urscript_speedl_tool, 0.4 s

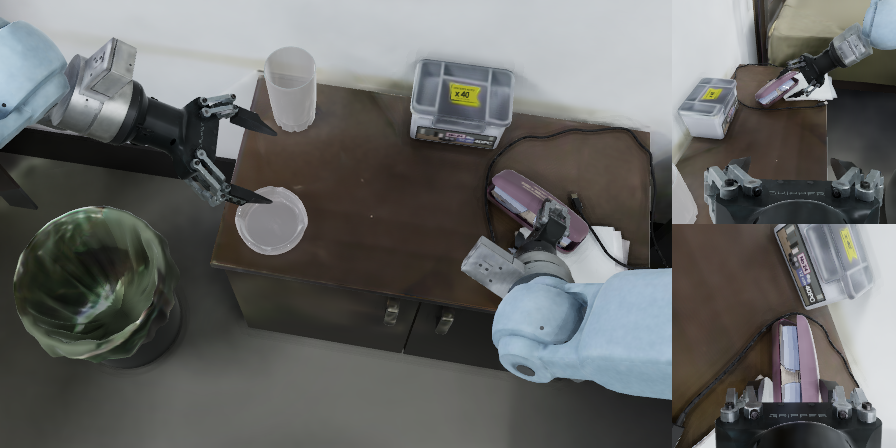R 270 910 402, 22 67 71, 48 -71 52, 60. L -76 759 402, 79 61 -2, -4 1 -100, 88. Camera 1384, 0 92 40, 100 0 0

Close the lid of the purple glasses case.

speedl(in_tool([0.001, -0.001, -0.001, 0.00, 0.00, 0.01]), a=5) # right
rq_move(143) # right
speedl(in_tool([0.000, 0.000, 0.000, 0.00, 0.00, 0.00]), a=5) # left
rq_move(39) # left
